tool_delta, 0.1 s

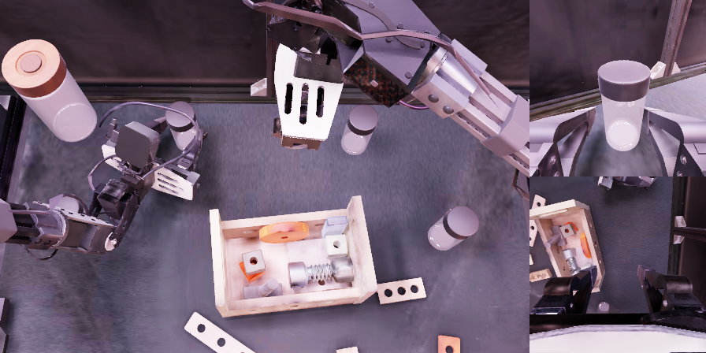R 34 511 270, -3 100 -1, 9 1 100, 52. L -135 713 362, 41 22 89, 91 1 -42, 52. Camera 752, 0 93 36, 100 0 0

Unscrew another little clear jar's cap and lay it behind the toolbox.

R500500500500500500501 L505504499499502500501
